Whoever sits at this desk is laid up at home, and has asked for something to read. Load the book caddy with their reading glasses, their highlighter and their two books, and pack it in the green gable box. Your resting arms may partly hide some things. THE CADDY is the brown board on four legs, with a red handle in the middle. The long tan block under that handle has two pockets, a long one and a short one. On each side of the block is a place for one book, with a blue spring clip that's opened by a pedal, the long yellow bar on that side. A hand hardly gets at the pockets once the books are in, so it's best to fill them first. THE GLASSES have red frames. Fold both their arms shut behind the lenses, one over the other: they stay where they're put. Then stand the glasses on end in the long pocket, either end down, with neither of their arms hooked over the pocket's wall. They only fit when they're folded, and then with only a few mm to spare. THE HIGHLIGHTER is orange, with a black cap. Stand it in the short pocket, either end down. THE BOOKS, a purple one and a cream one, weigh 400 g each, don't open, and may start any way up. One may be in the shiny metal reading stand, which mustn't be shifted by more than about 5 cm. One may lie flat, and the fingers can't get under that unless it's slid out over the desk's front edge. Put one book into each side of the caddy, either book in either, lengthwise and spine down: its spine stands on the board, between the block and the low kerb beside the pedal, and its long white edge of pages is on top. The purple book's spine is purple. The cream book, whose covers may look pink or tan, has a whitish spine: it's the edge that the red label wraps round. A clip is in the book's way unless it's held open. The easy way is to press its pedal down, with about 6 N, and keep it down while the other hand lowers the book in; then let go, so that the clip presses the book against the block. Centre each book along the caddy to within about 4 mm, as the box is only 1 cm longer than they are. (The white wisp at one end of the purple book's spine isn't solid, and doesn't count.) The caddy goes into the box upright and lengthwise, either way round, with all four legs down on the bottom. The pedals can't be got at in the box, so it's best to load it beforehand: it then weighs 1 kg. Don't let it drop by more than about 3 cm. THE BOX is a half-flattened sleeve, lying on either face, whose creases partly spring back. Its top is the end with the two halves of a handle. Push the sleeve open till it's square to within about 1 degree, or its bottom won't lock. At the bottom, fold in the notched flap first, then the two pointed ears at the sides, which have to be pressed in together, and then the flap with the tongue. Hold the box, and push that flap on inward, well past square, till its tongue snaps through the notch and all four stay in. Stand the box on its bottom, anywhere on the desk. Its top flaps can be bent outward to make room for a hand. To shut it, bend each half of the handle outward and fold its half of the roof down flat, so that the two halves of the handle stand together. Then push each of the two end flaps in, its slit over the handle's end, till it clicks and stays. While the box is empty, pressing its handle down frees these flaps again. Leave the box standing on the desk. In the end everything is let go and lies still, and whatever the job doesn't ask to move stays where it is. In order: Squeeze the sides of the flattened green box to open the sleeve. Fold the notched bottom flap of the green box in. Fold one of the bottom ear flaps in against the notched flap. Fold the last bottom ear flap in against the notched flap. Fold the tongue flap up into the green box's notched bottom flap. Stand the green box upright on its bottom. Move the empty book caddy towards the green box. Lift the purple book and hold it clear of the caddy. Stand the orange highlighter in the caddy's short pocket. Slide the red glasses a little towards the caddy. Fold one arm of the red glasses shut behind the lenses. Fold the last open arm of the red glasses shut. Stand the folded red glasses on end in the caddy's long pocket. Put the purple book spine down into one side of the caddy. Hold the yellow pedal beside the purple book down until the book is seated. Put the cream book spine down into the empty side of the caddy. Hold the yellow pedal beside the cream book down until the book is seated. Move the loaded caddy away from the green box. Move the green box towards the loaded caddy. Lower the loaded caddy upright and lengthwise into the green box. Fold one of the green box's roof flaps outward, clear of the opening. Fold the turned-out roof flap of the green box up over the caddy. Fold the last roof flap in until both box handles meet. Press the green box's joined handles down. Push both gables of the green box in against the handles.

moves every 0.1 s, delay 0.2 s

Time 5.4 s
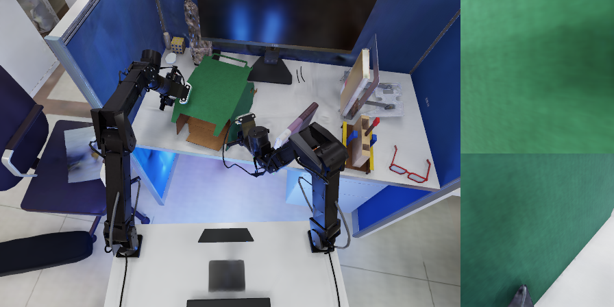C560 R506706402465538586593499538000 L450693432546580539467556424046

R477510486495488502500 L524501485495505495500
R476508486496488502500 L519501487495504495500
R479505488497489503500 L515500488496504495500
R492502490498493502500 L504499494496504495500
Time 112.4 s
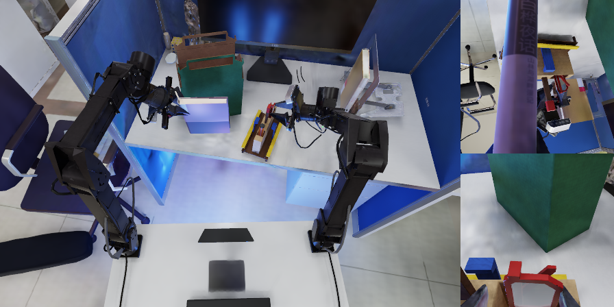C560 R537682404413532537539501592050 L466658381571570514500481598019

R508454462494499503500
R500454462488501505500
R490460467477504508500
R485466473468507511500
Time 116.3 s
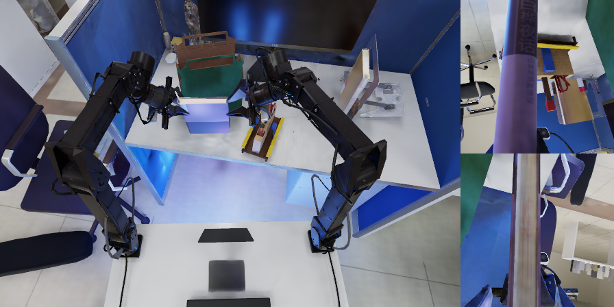C560 R493652380421560510501519402045 L466658381571570514500481598019

R485513504
R491510503
R493508502
R493507502
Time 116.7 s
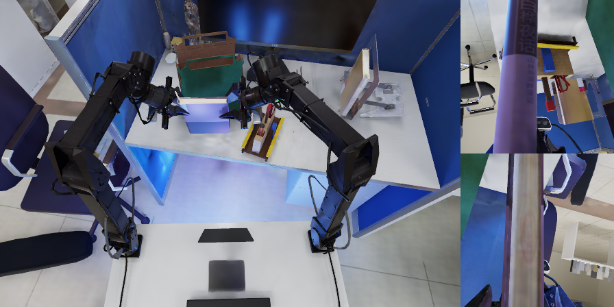C560 R488656381420560510502519402045 L466658381571570514500481598019

R493508501
R494507501
R494506501
R494507501
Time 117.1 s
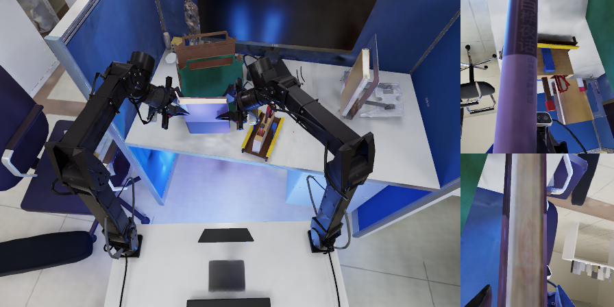C560 R485658382420560511501519402045 L466658381571570514500481598019

R495507501
R497505501500500500460
R499503501500500500460
R500502500500500500468
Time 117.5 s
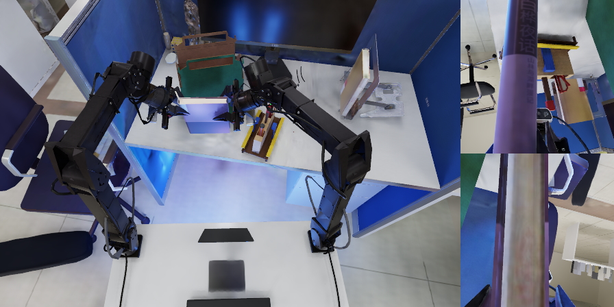C560 R483660382420560511501519402038 L466658381571570514500481598019

R501502500500500499483
R501502500500500499483
R501503500500500499483
R501503500
R501503501
R501502500
R501502500
R501503500
R501503500
R501502500
R501502500
R501503500
R501503500
R501502500
R501502501
R501503501
R501502500
R501502500
R501502501
R501502501
R501502501
R501502501
R501502500
R501502501
R501502501
R501502501
R501502501
R501502501
R499496500501499502490 L500500500500500500527
R496490499502498504490 L500501500500500500527
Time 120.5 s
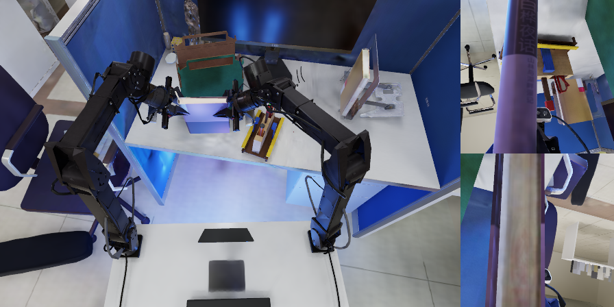C560 R482660382420560510502519402018 L466658381570570514499481598019

R494485498503497506490 L499502501500499501522
R491476496504495509490 L493508504499497505505
R491476496504495509490 L483500503499497505500
R492477495503495508490 L475493502499497505500
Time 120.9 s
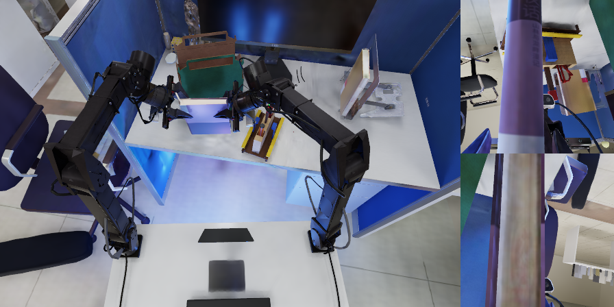C560 R483662382422561511501519402018 L468655380574566512501480598045

R492478495503495508490 L472492501498496505500
R493480495503495508490 L478500500498497506500
R493481495502495507490 L482503500497497506500
R493481495503496507490 L483503501497497505500
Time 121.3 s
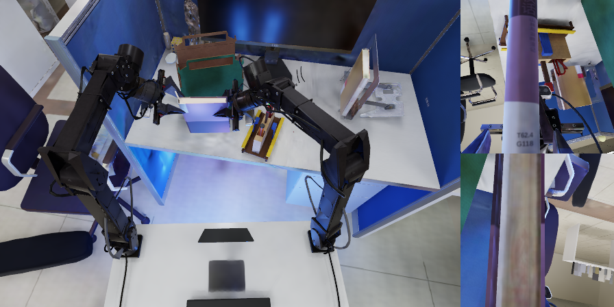C560 R482661383421560511501519402018 L463649379574566514501478598045

R493482495503496507490 L483503502497497505500
R493483495502496507490 L484505503497497505500
R494482495502496507490 L486506503497497506500
R494482496503496507490 L487507502497497505500
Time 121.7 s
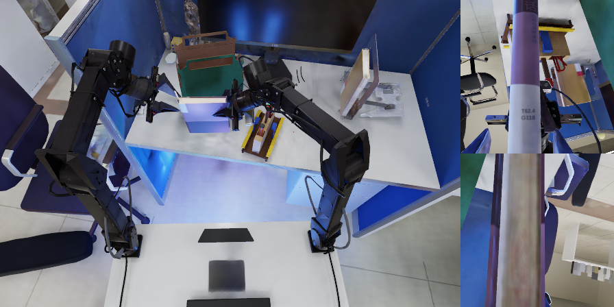C560 R482660382421560511501519402018 L459645378574566514501478598045

R494482495503496507490 L486507502497497505500
R494482495502496507490 L486507503497497505500
R494482496502496507490 L488507503497497505500
R494482496502496507490 L490510503497498506500
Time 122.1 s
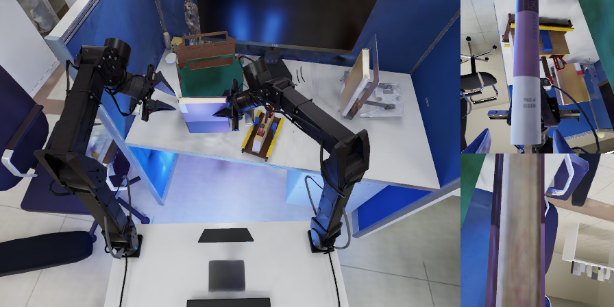C560 R482660382421560511501519402018 L457643378574566514501478598045

R494481495502496507490 L491512503497498505500
R494482495502496507490 L492513504497497505500
R494482495502496507490 L492513504497497505500
R494482495503496507490 L492512504497497505500
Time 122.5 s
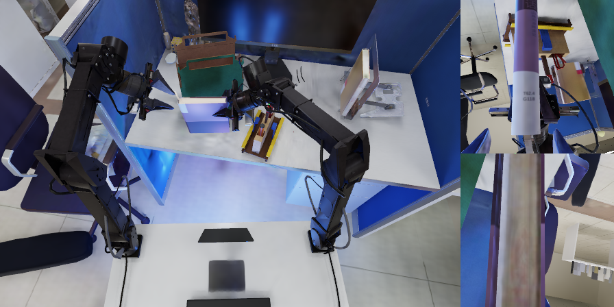C560 R482661382421560511501519402018 L456642378574566514501478598045

R494482495503496507490 L492512504497497505500
R494482496502496507490 L492512504497497505500
R494481496502496507490 L492512504497497506500
R494481496503496507490 L492512504497497506500
R494481495502496507490 L493510503498497505500
R494481495502496507490 L493509503498497504500
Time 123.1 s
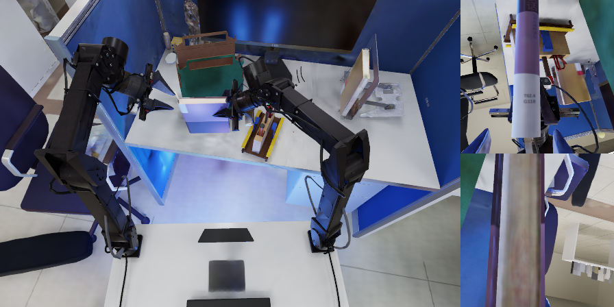C560 R482661382421560511501519402018 L456643378574566513501479598045

R494481495502496507490 L493509503499497504500
R494481495502496507490 L494508503499497504500
R494481495502496507490 L494507503499498504500
R495484496503496506490 L494507503499498504500
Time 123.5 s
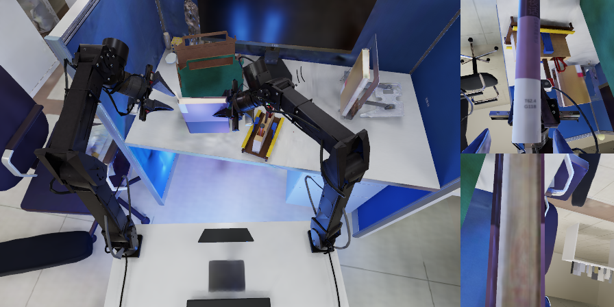C560 R482660382420560510502519402018 L456644378573567513501480598045

R497488499503498504490 L494507503498497504500
R498494500 L494507503498497504500
R499497500 L494507503498498504500
R499497500 L494508503498498504500
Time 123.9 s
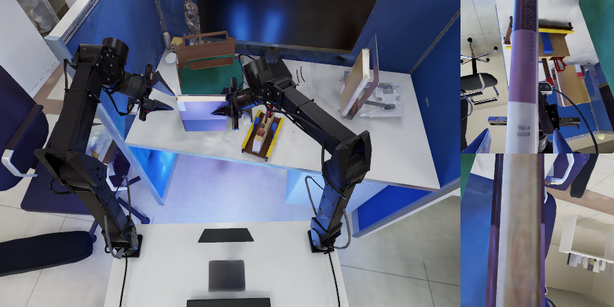C560 R481657381417556509504521402018 L456643378573567513501479598045

R499497500 L494509502498498504500
R499497500 L494509502498498504500
R499497500 L494508502498498504500
R500498500 L494508502499498504500
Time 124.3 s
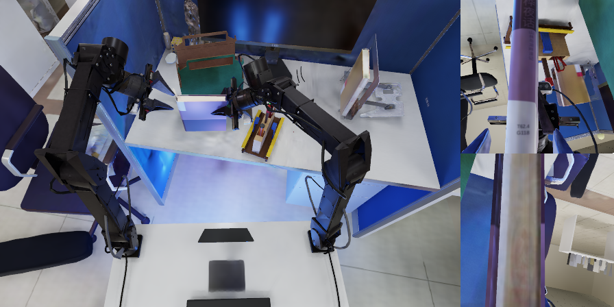C560 R481657381417555509504521402018 L456643378573567513501479598045

L494508503499498504500
L494508503499498504500
L495507503499498504500
L495508503499498504500
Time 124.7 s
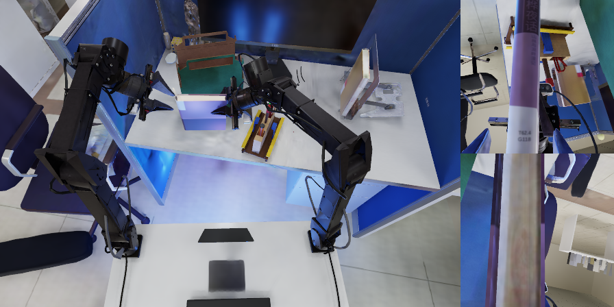C560 R481656381417555509503522402018 L456643378573567513501480598045

R511497504509499488490 L494508503499497504500
R521493508520497476490 L494507503499497504500
R530495511526496467490 L494507503499497504500
R534502511525495462490 L494507503499497504500
R537506510522493459490 L506519503515508509460
R539505511520492457490 L519531502530518514460
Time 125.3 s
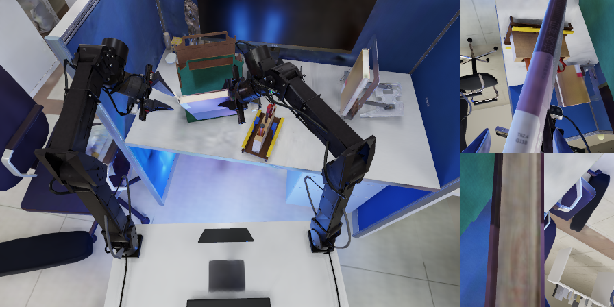C560 R487650384431569522516544412018 L456644378573567514501479598045

R541503511519490455490 L527536505542524516469
R542502511517489454490 L527535510546524516489
R544506510515488452490 L527534512547524516500
R544509510513488451490 L528534512548523515500
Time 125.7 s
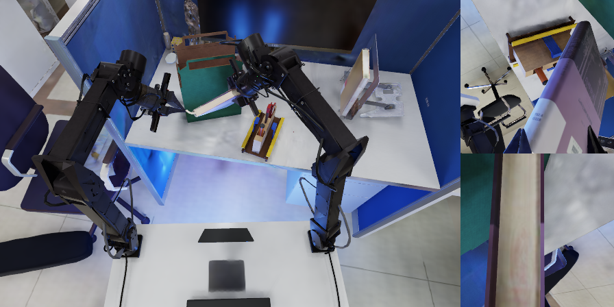C560 R497648388463585538549553430018 L465653376569569519528450582000

R543514510511488451490 L528533512548521515500
R542517511509488453490 L529531513549520514500
R539518510508489456490 L530530514549518513500
R537515510508491460490 L530529514550517513500
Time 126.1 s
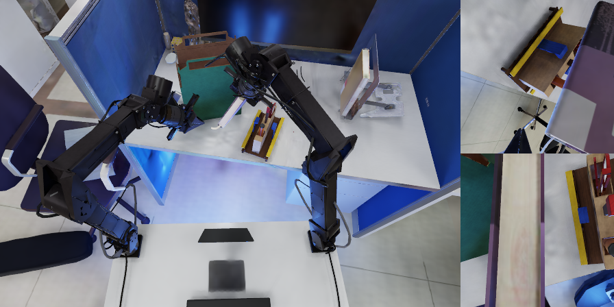C560 R508651391497587549581530451018 L478667376567566533559425530000

R528503509508496472490 L531528514550515512500
R521495508507500483490 L532527514551513511500
R517492506506502489490 L531527513550510510500
R516494504505503489490 L531525512550508509500
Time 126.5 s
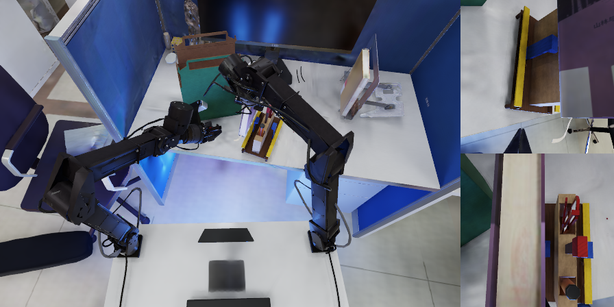C560 R514658392517583554593505464018 L491680376570553548570435470000

R517495504504504489490 L528521512546505507500
R517495504504504489490 L526518512543503506500
R517495504504504489490 L521513511537500504500
R517496503504504489490 L517511509532499503500
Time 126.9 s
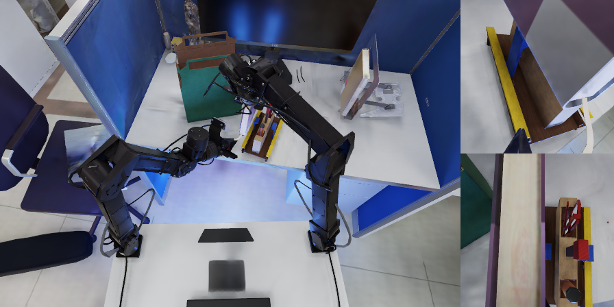C560 R514657393516582555593505465017 L505693377575532558566472431000

R517496504504504489490 L506503509520496501500
R517496504504504489490 L498496509510495499500
R517496504504504489490 L494494509504494498500
R517496504504504489490 L494498508502494499500
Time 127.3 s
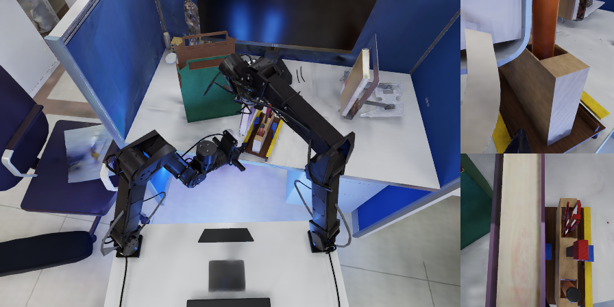C560 R514657393516582555593506465018 L512698378577517561562498422000

R517496504504504489490 L493500508501494500500
R515497503503504490490 L493500508501494500500
R512497503503503493490 L493501507501494500500
R508497503503502495490 L493501507500494500500
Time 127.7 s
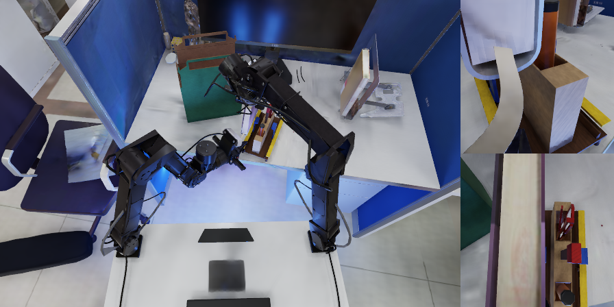C560 R516656393520580556593502464017 L512697378577516562563499422000

R507497503503502496490 L494500507500495500500
R507496503503502496490 L494501507500495500500
R507496503503502496490 L494500507500495499500
R507496503503502496490 L494500507501495499500
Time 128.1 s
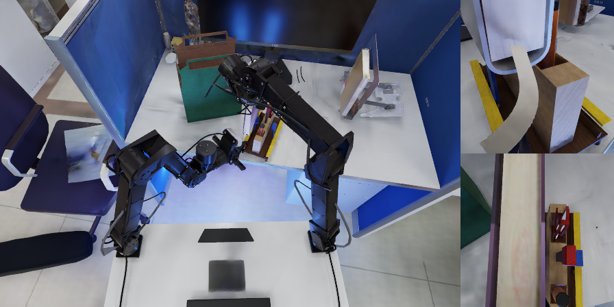C560 R517657393522580556593501463018 L512697378577516562563500422000

R507496503503502496490 L494500507501495499500
R507496503503502496490 L494500507500495499500
R506497502502501497490 L494500507500495500500
R504498501 L493500507500495500500
R502499500 L493500506500495500500
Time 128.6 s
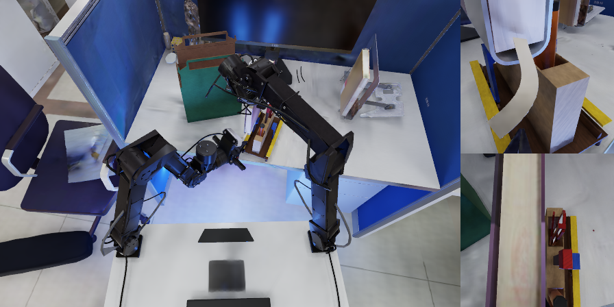C560 R518656393524579557593499462018 L512697378577515562563500422000

R502499500 L494500506501495499500
R502499500 L494500506501495499500
R502499501 L493499507501495499500
R501498501 L493501506500495500500
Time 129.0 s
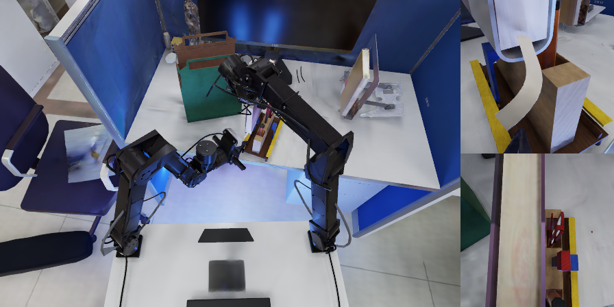C560 R518656394524578557593499462018 L512697378577515562563500422000

R501498501 L494501506500495500500
R501498500 L494501506500495500500
R501498500 L493501506500495500500
R501498501 L493501506500495500500
R502502498 L492509507500494500500
R502506496500500501490 L490517509500493500500
R502509495500500502490 L490521509500493501500
R501508495500500504490 L489518508499493501500
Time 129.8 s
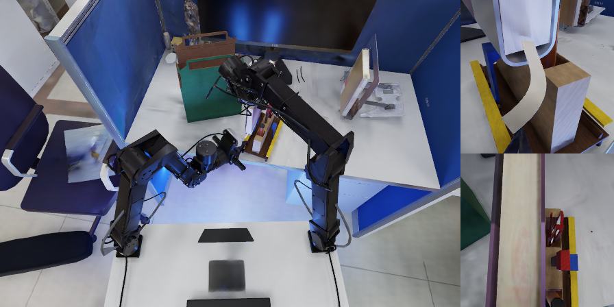C560 R519657393525579557593498462018 L512698378577515562563500422000

R500505497500500504490 L490515506499494501500
L490518504498495503500
L490522503496495505500
L490525502494495506500
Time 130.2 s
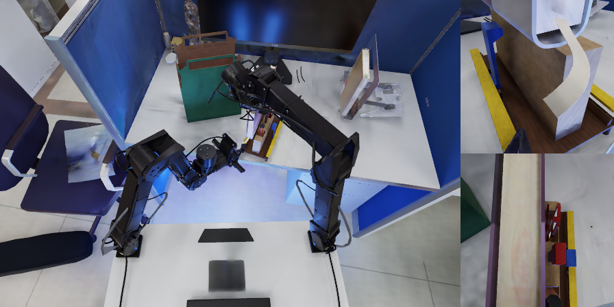C560 R519660392524579556593499462018 L512702379576515563564500423000

L490526501494495506500
L489526501494495507500
L489529500493496508500
L489532499492496508500
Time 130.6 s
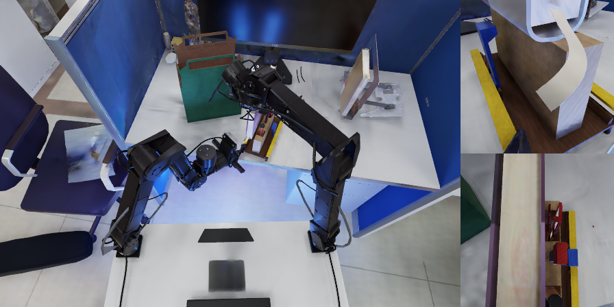C560 R519660392523579556593500462018 L512703379576514563564500423000

L489534498491496509500
L488537498491496510500
L488537498491496510500
L488536498491496510500
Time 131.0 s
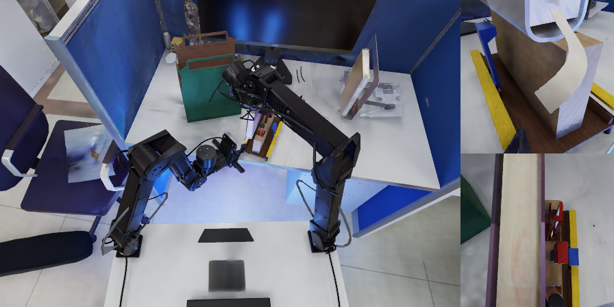C560 R519660392522580556593501462018 L512703379576514563563500423000

L488535497491496509500
L488535497491496509500
L488534498491496509500
L488534497491496510500
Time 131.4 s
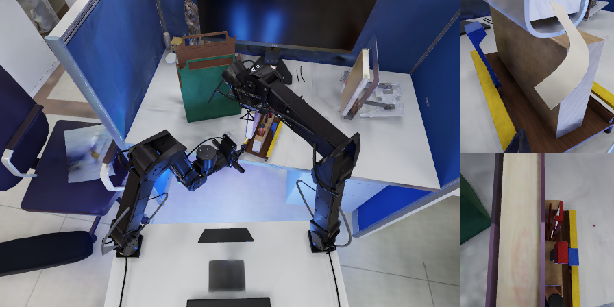C560 R519660392522580556593501462018 L512703379576514563563500423000

L488535497491496510500
L488535497491496510500
L488535497491496510500
R500505500 L488535498491496510500
R500511499498500500490 L488535498491496510500
R500517499 L488535497491496509500
R499520500 L488535497491496509500
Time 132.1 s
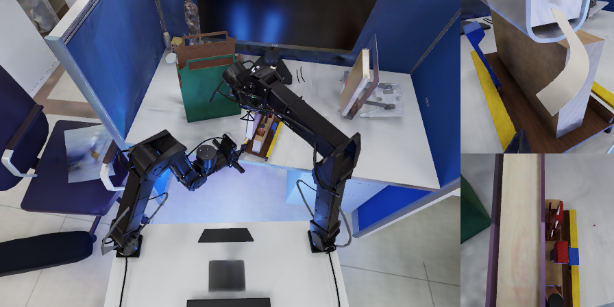C560 R519661391522580556593501462018 L512703379576514563563500423000

R499520500 L488534498491496509500
R499516501 L488534498491496510500
R500512501 L488534497491496510500
R500506502 L488535497491496510500
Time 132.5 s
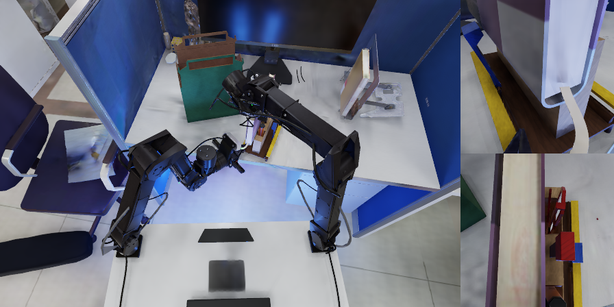C560 R520669391523581554593499462018 L512703379577514563563500423000

R500505501 L488534498491496509500
R500506501 L488534497491496509500
R500508500 L488534497491496509500
R500507500 L488534498491496509500
